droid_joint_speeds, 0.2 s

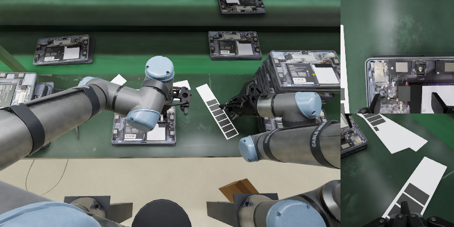R joints -77 -105 -150 18 119 -38, 410 -214 58, 35 57 -74, 86 -52 0, 0. L joints -109 -99 -126 -45 90 71, 377 34 47, 0 0 -100, -100 0 0, 70. Camera 66 17 761, 41 -2 -91, -2 -100 1

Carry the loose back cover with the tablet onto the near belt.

[0.00, 0.00, 0.00, 0.00, 0.00, 0.00, 1.00, 0.01, 0.01, 0.03, -0.07, -0.01, 0.01, 0.00]
